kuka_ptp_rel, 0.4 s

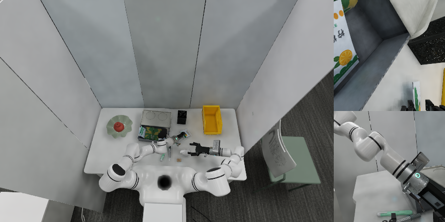R joints 27 101 -43 -13 -112 -105 50, 294 -166 137, 19 94 -27, 97 -23 -10, 62. L joints -57 -129 138 40 173 20 -308, 447 -123 35, 56 -48 -67, 38 -57 73, 19. Camera -195 -19 1421, 53 2 -85, 3 -100 -1

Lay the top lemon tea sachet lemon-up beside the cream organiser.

L: PTP_REL {A1 -0.80, A2 0.12, A3 3.32, A4 -1.73, A5 2.06, A6 -1.66, A7 -5.57}
L: GRIP(20.5)
